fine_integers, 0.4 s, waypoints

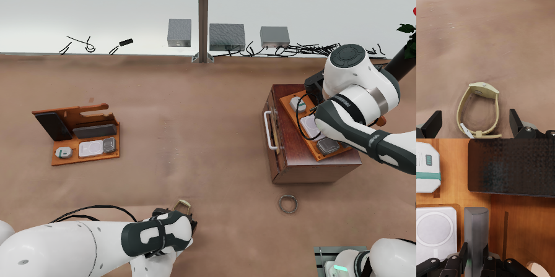R 470 -444 279, 12 -37 -92, 33 -86 39, 24. L 199 89 35, 67 -16 -73, -23 -97 0, 88. Camera 14 7 1021, 45 -3 -89, -1 -100 2
46951,-44399,27913,26964,4952,755,2383,19936,8869,3487,28242,-3268,11200,8832

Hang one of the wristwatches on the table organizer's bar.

47499,-44796,26746,27103,4988,934,5,21222,8322,1788,28320,-3149,11140,8832
